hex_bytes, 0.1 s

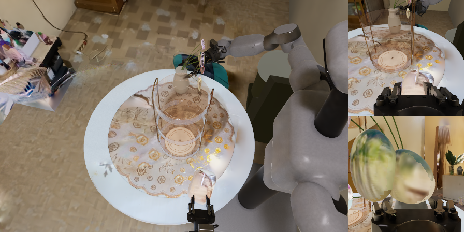R 27 1003 833, -80 0 -61, -61 0 80, 69. L 92 947 210, 5 57 82, 100 0 -6, 41. Camera 1140, 0 86 50, 100 0 0

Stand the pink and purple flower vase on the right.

7E58027F4800800800AFA8008008008008008008BE
